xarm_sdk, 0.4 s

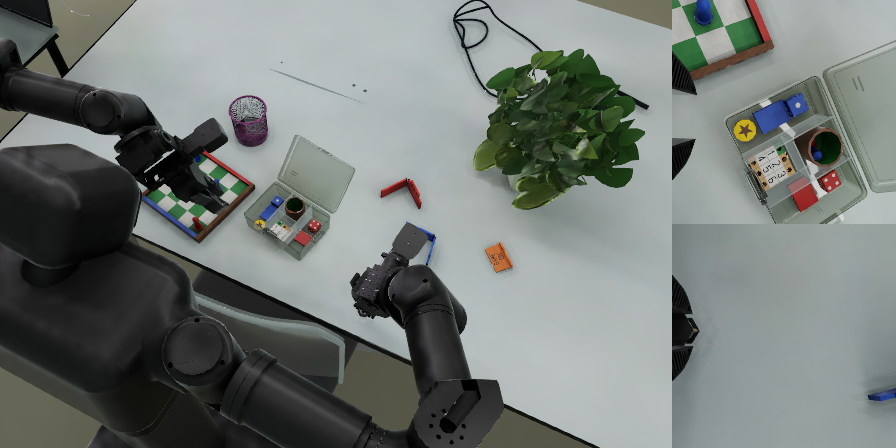R 318 -329 84, 21 17 -96, -10 -98 -20, 21. L 372 44 126, 31 -28 -91, -61 -79 3, 30. Camera -166 -492 1236, 46 23 -86, 44 -90 0
right.set_servo_cartesian([318.5, -329.3, 83.7, -168.4, -10.5, -8.0])
right.set_gripper_position(190)
left.set_servo_cartesian([371.8, 44.2, 125.9, 177.9, -24.7, -36.9])
left.set_gripper_position(266)

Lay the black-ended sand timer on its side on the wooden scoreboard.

right.set_servo_cartesian([326.5, -281.0, 93.5, -161.6, -5.8, -5.9])
right.set_gripper_position(93)
left.set_servo_cartesian([357.9, 17.4, 125.6, 178.1, -28.2, -39.8])
left.set_gripper_position(265)
